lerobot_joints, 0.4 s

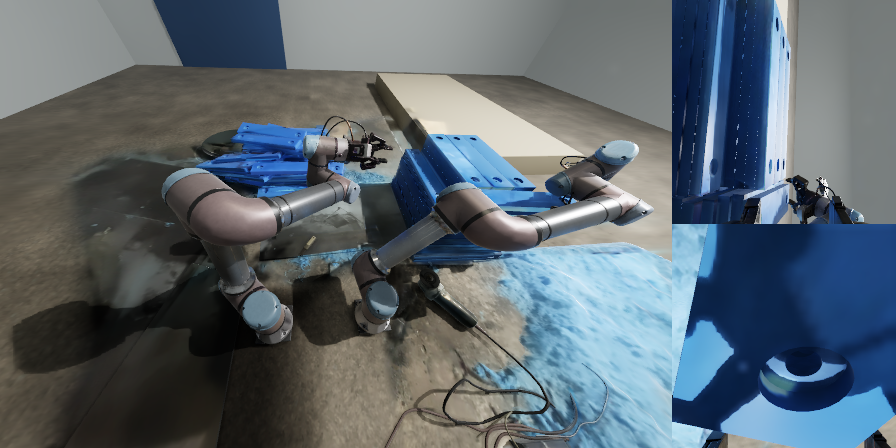R joints 9 -49 42 -120 -86 -5, 298 -1081 384, 17 -59 -79, 96 28 0, 87. L joints 46 -82 101 -187 -128 98, 450 -271 510, 11 -98 -17, 3 -17 99, 47. Camera -203 5 893, 63 -9 -77, -9 -99 4
{"right_j1.pos": 9.2, "right_j2.pos": -49.0, "right_j3.pos": 41.7, "right_j4.pos": -119.7, "right_j5.pos": -85.8, "right_j6.pos": -4.6, "right_grip.pos": 100, "left_j1.pos": 45.7, "left_j2.pos": -81.5, "left_j3.pos": 100.5, "left_j4.pos": -186.5, "left_j5.pos": -128.4, "left_j6.pos": 98.2, "left_grip.pos": 54}

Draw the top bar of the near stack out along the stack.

{"right_j1.pos": 9.0, "right_j2.pos": -50.8, "right_j3.pos": 46.0, "right_j4.pos": -122.5, "right_j5.pos": -85.7, "right_j6.pos": -4.7, "right_grip.pos": 100, "left_j1.pos": 43.8, "left_j2.pos": -78.2, "left_j3.pos": 100.0, "left_j4.pos": -191.0, "left_j5.pos": -130.2, "left_j6.pos": 97.2, "left_grip.pos": 54}
